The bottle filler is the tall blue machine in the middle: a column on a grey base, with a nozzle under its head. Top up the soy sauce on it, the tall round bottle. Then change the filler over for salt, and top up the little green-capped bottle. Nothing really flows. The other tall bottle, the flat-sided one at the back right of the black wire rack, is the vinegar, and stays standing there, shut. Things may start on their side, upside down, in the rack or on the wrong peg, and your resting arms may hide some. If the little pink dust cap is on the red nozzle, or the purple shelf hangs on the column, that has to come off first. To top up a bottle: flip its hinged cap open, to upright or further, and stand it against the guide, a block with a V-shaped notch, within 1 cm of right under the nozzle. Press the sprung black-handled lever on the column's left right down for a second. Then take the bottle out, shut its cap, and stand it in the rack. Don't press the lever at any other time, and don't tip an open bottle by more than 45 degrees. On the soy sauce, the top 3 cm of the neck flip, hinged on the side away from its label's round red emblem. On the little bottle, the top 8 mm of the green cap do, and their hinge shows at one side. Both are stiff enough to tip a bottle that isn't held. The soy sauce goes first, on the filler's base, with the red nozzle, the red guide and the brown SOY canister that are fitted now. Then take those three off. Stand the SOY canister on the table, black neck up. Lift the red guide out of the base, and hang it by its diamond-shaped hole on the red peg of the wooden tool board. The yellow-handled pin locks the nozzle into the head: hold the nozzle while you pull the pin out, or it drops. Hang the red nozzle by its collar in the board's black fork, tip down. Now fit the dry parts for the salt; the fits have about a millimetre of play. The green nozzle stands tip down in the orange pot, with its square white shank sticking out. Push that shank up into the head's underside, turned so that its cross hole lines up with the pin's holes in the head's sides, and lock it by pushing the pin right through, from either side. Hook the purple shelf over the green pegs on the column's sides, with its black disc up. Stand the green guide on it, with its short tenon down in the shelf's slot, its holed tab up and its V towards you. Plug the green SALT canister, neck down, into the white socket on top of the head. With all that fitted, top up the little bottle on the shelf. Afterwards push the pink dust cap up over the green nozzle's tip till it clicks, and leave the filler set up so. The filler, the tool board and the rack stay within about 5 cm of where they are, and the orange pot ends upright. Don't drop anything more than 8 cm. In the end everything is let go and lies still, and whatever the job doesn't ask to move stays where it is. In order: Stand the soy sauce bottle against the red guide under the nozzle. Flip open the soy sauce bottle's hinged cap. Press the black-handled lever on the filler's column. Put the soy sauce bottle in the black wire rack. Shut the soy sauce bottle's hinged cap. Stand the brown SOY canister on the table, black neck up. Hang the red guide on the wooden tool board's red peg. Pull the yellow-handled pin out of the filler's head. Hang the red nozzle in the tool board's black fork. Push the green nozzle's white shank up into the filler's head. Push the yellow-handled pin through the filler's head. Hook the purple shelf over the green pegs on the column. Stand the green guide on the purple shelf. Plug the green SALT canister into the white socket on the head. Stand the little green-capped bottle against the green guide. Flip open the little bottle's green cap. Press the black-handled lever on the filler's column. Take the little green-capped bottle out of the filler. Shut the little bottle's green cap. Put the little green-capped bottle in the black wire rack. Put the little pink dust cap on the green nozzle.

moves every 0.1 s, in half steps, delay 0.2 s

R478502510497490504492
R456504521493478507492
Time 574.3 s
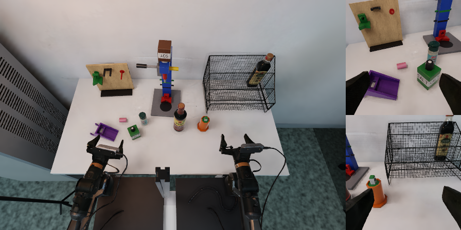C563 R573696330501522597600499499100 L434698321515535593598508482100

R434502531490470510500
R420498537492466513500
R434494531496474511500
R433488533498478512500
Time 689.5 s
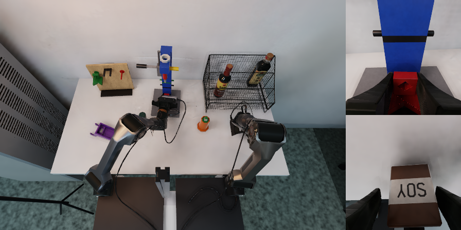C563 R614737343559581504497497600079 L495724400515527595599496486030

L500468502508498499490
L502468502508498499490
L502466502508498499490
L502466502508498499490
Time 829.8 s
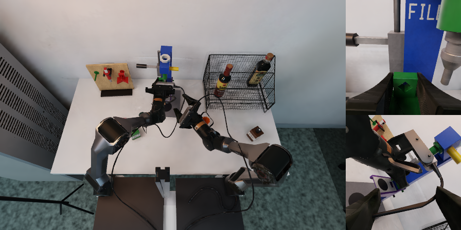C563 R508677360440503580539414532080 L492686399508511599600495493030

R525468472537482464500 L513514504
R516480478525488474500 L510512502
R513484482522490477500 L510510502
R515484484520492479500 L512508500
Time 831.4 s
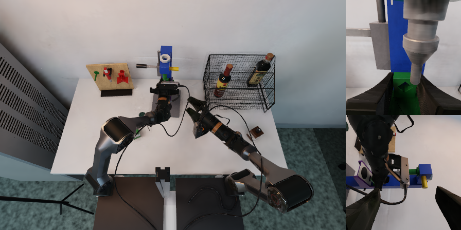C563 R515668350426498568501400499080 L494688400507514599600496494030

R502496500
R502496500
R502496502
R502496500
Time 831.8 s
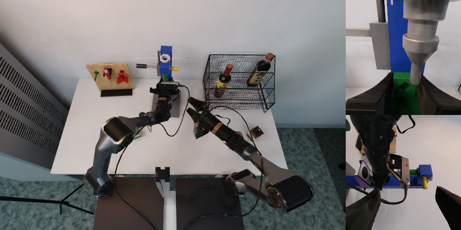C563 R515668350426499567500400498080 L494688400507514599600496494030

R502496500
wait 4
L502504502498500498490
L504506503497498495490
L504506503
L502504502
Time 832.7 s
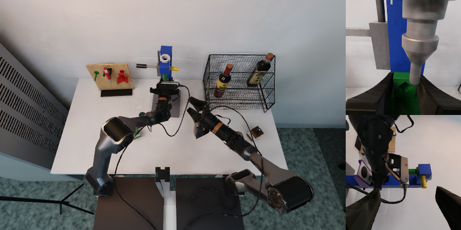C563 R516668350426498568501400499080 L494689400507515599600495494030

hold
hold
hold
hold
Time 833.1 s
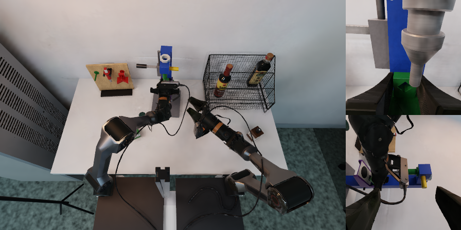C563 R515668350426498568501400499080 L494689401506515599600494495030

L500504498
L500506498
L500510498
L500512498
L500512498
L500510498
L500512498
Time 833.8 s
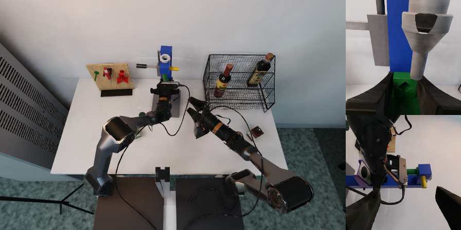C563 R515668350426498568501400499080 L494691401506516599600493495030

L500518498
L500520498
L500518498
L500500500500500500490
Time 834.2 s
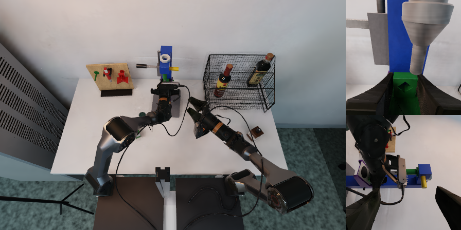C563 R515668350426498568501400498080 L495691401506515599600492495030

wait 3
L500496500
L500490500
L500484500
L500480500
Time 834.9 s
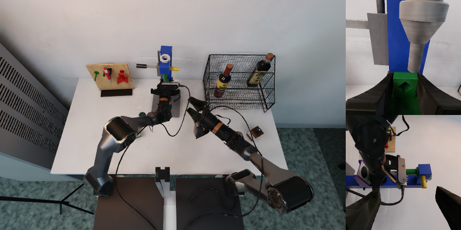C563 R515668350426498568501400498080 L495691401506515599600493495030

L500482498
L498482498
L498482500
L498482500
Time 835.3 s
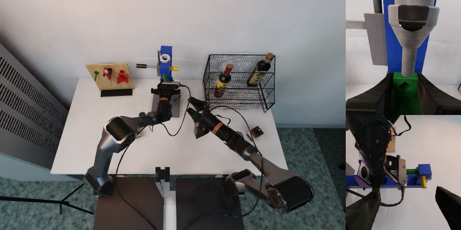C563 R515668350426498568501400498080 L495691401506516599600494495030

L498482500
L498482500
L498484500
L498488500
L498494500
hold
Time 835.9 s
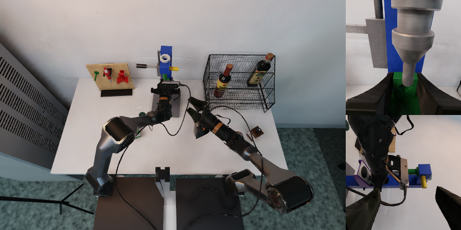C563 R515668350426498568501400498080 L495689401506515599600493495030

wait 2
L496504497502500500490
L495508495504502503490
L495508495
L495506495
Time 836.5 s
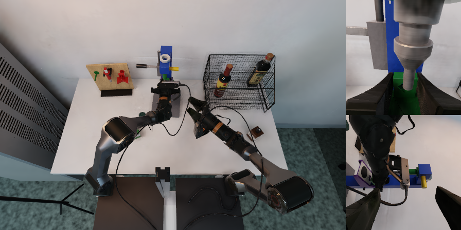C563 R515668350426498568501400498080 L495689400507515599600493494030

L496502499
L496500499
L496500499
L496500499
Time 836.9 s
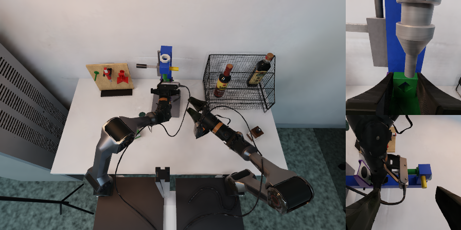C563 R515668350426498568501400498080 L495689400507514599600493494030

L496502499
hold
hold
hold
hold
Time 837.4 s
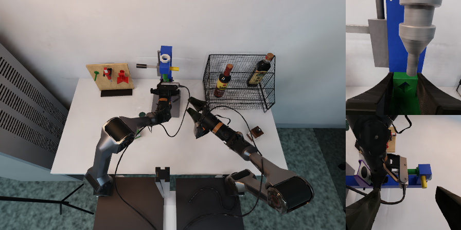C563 R515668350426498568501400498080 L495689400507514599600494494030

L498502500
L496502499502500500490
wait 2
L500504502
L500508502
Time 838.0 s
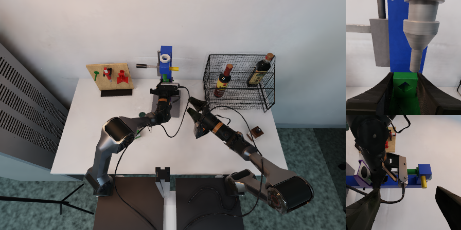C563 R515668350426498568501400498080 L494689400507513599600494494030

L500510502
L500514502
L500518500
L500522500
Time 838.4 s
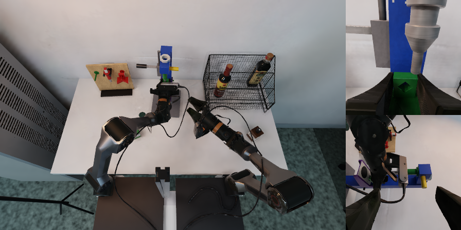C563 R515668350426498568501400498080 L494689400507512599600493493030

L500524502
L501526504
L501524504
L500520502
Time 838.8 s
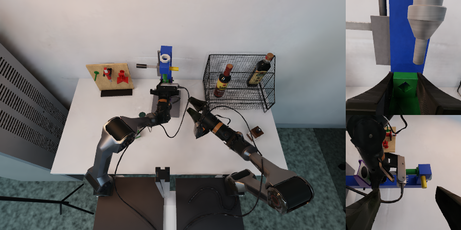C563 R515668350426498568501400498080 L494691400507512599600493494030

L500514502
L500510502
L500510502
L500510502
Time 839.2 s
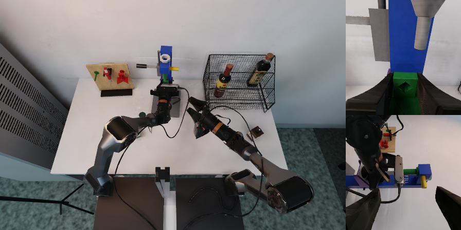C563 R515668350426498568501400498080 L494692400507512599600493493030

L500510502
L500508502
L500506500
hold
hold
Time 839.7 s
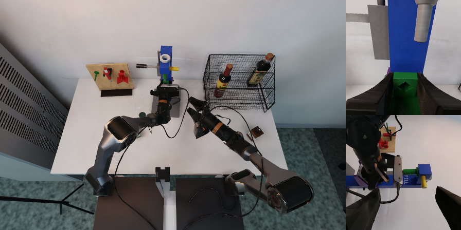C563 R515668350426498568501400498080 L494693400507512599600494493030

L500502500498500500530
L500502500498500500530
L500502500500500500521
hold
hold
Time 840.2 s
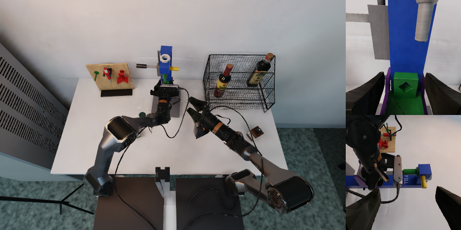C563 R515668350426498568501400498080 L494693400507512599600494493058

hold
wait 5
L499496469
L498494441
L498492443
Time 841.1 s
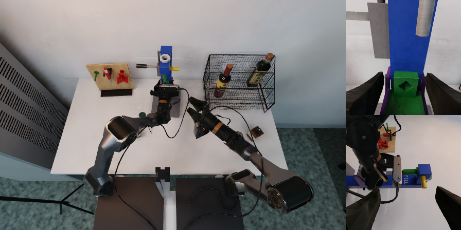C563 R515668350426498568501400498080 L494694400507513599600494494059

L501486445496506501500
L496486451493510507500
L493490456488514510500
L494500466483518513500
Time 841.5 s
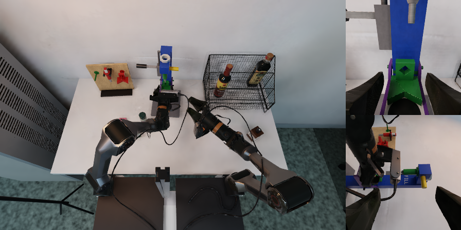C563 R515668350426498568501400498080 L493693391509514599600496492059

L497504473483518515500
L496506477485518516500
L486510475482522519500
L481514470478526523500
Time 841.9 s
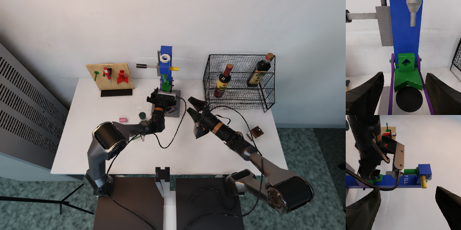C563 R515668350426498568501400498080 L492693386515522596599502484059

L472520461473530526522
L469524456471532527522
L464528451469532529511
L462530449469534529500
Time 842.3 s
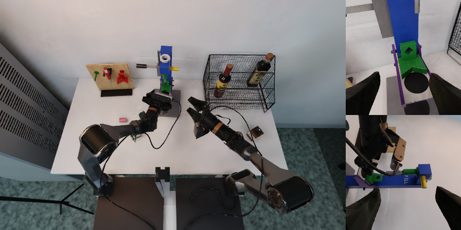C563 R515668350426498568501400498080 L487696380526539588594511467080

L459530444467534529500
L455532441467532529500
L454532439466530531500
L452532437466530531500
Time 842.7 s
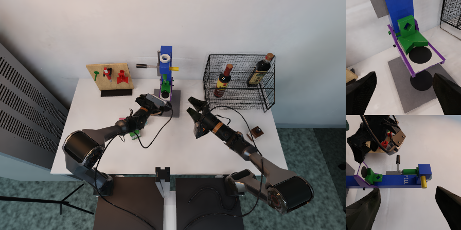C563 R515668350426498568501400498080 L481700374532556577586516452080

L452532435464530532500
L450532435464528532500
L451530433462526530500
L450526437462524530500
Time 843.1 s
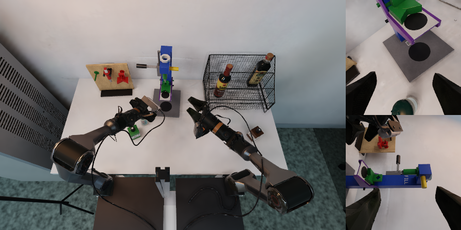C563 R515668350426498568501400498080 L473706365532574559575519436080

L450520438463524528500
L450518438462522530500
L452516439465522528500
L457514444467518527500
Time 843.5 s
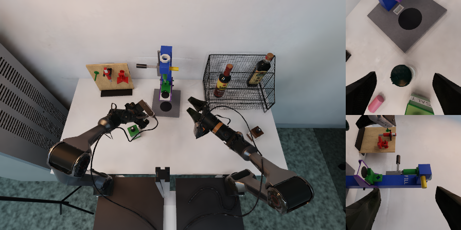C563 R515668350426498568501400498080 L465711355524589538564515424080

L467508456472514520500
L474506465475512516500
L477508470477510514500
L479510472477510514500
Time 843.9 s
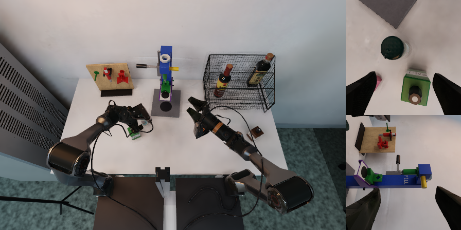C563 R515668350426498568501400498080 L459713348515596522556510418080

L482510475480508513500
L484510477482508511500
L485510479480508511500
L485510479480508513500
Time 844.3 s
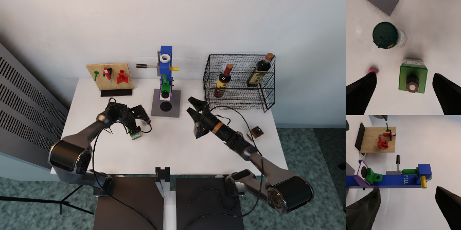C563 R515668350426498568501400498080 L457714345510599514553506415080

L487508481480508513500
L489508480480508511500
L493508484482506509500
L496506487484506507500
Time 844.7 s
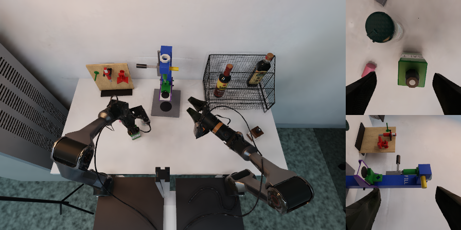C563 R515668350426498568501400498080 L455716344505600505550502413080

L498504489489504506500
L500502490491504503500
L500502490493504503500
L500500490494504501500
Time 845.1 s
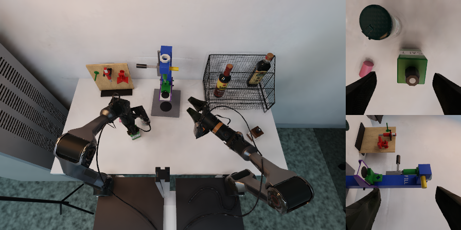C563 R515668350426498568501400498080 L454716344503600502549500413080

L500500490494502501500
L501500492
L501500496
hold
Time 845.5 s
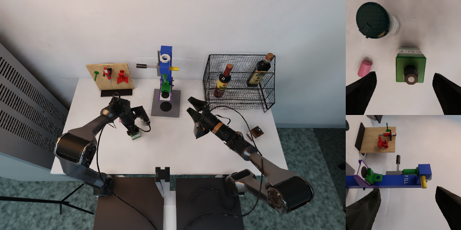C563 R515668350426498568501400498080 L454716343502600500549499413080

hold
hold
L505516493
L506530487496500501500
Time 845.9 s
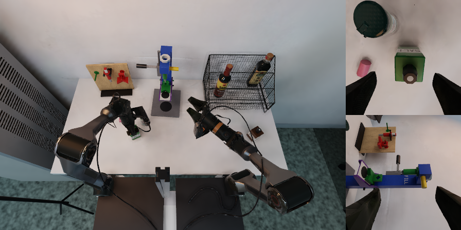C563 R515668350426498568501400498080 L454716343502600499548498412080

L506544489
L503550494
L502546498
L502530500
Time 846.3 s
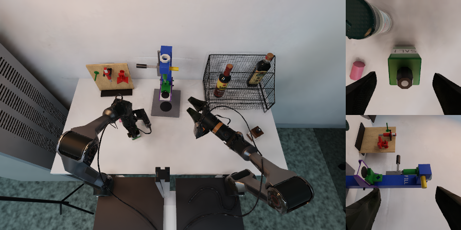C563 R515668350426498568501400498080 L455721341500600496547496412080

L502526500
L502524500
L500526498
L502524498
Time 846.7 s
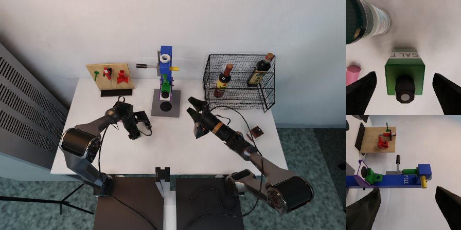C563 R515668350426498568501400498080 L454726341500600496547496412080

L502518498
L502518498
L503520496
L503518496
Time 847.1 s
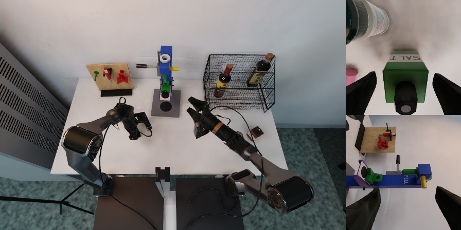C563 R515668350426498568501400498080 L454728341500600496547497412080

L503514496
L502508498
L502506498
L500506498
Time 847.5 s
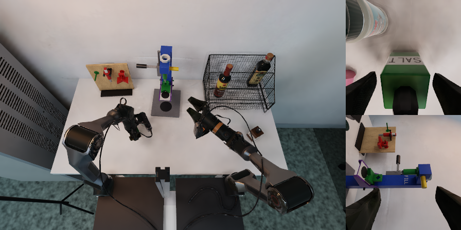C563 R515668350426498568501400498080 L455730341500600496547497412080

L500506498502498498460
L500504498502498498460
L500502498500498498471
L500500500500498500487
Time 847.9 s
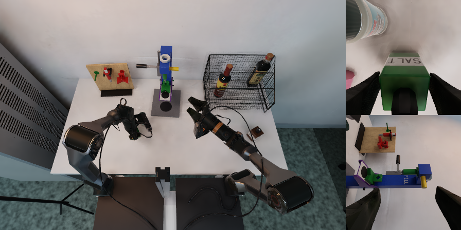C563 R515668350426498568501400498080 L455731341501600497548497412050

L500500498500498500487
L500500498500498500487
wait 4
R479498506500490500500 L500478500
R457498513500480500500 L500456498
R442498516500472500500 L502448500505500497490
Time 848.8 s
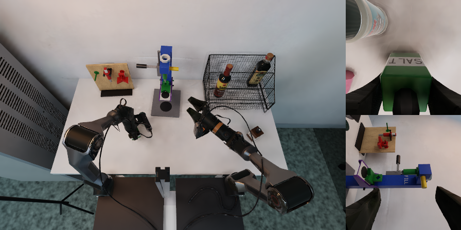C563 R514667351425498566501400498080 L455730341501600497549497413050

R436500515500468500500 L505444505512500492490
R443502512500470502500 L514452511517500487490
R452502510500474502500 L520460512519500485490
R462502508500480502500 L537460510526500480490
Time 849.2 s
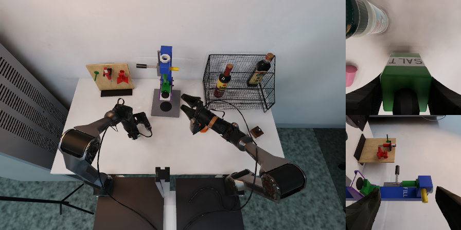C563 R505667353416498554501400498080 L456724340505600500550498413050

R470504507498484502500 L554456516533498473490
R481504503498488502500 L569448522540498468490
R490504500498492502500 L576442528544496467490
R496504499 L574438531547494465490
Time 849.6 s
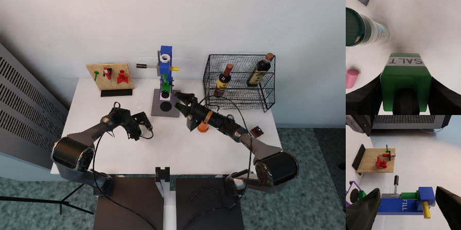C563 R501666354412498547501400498080 L463719340518597515552503415050

R496504499 L569434536547490465490
R496506501 L560430539547488465490
R498506502 L556426540547486465490
R498504500 L552420541545484465490
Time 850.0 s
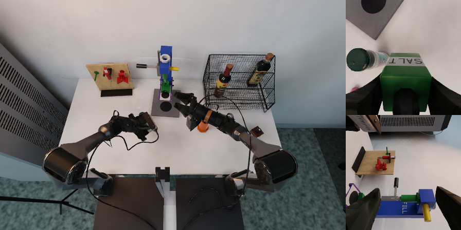C563 R501667354411498546501400498080 L472713342531589533556511418050

L550414541545484463490
L548408541545484461490
L544404540545484461490
L540400537544484459490
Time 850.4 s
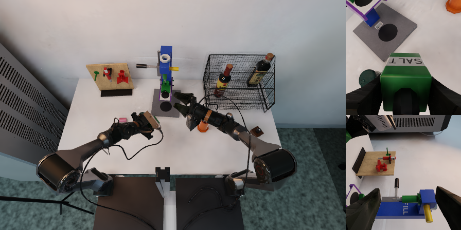C563 R500667354411498545502400498080 L480705345541574553565516426050

L539396535544484459490
L537394533542484455490
L535390531544486457490
L532386528542486455490
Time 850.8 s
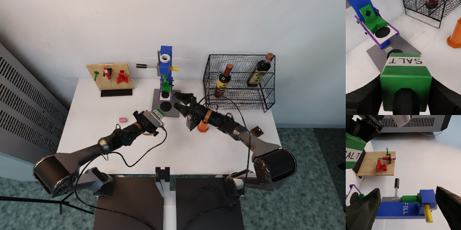C563 R500667354411498545502400498080 L486693349549552570576514437050

L530384526542488455490
L521410522532490467490
L517418519528492468490
L518426515525492472490
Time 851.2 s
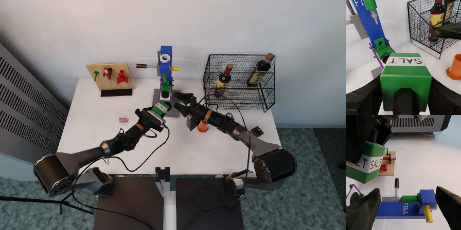C563 R500667354411498545502400498080 L489682351552531579581509443050

L516432513523494474490
L514432513523494476490
L512436512520494477490
L512440512520496479490
